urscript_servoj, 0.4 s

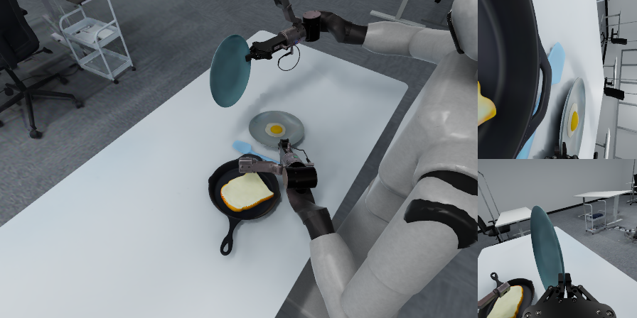R joints 50 48 -51 -74 66 9 50, 556 -101 285, 36 93 -7, 92 -36 -16, 3. L joints 2 22 40 -108 -106 6 34, 374 -52 29, 56 -65 -52, 34 -39 85, 3. Camera 127 537 788, 35 -48 -80, -81 -59 0
servoj([0.8735, 0.8309, -0.8864, -1.2968, 1.1597, 0.1558, 0.8681]) # right
rq_move(244) # right
servoj([0.0297, 0.3865, 0.6979, -1.8902, -1.8558, 0.1117, 0.5917]) # left
rq_move(245) # left

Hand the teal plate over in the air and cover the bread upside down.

rq_move(255) # right
servoj([0.0363, 0.3965, 0.6972, -1.8993, -1.8581, 0.1109, 0.5912]) # left
rq_move(184) # left
